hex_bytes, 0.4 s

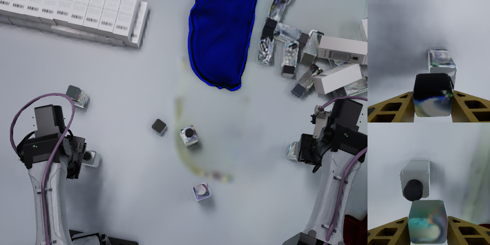R 319 1130 129, 1 100 2, 99 -1 -17, 31. L -269 1128 114, 0 100 2, 20 -2 98, 31. Camera 1259, 0 98 18, 100 0 0

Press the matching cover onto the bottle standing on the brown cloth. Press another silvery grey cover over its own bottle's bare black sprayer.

8597AF84880C7D981AFFF7878428498377EC83BFEA
